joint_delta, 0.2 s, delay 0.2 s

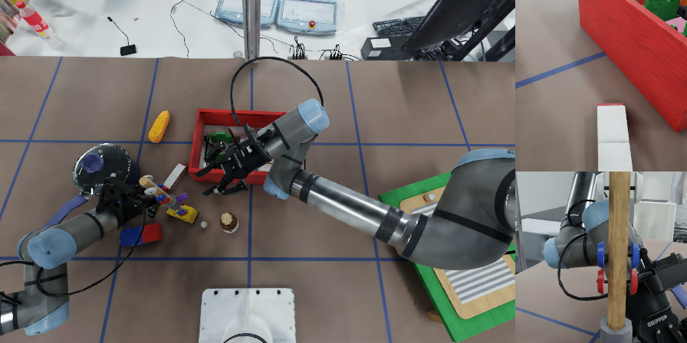R joints 35 -33 50 19 144 11, 374 104 223, -41 85 -34, 90 43 0, 49. L joints -16 -90 -99 -157 -67 -44, 405 288 50, 61 -36 -71, -51 -86 0, 41. Camera 188 -20 788, 36 -1 -93, 0 -100 1

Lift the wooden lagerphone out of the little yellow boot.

R494501543449496495512
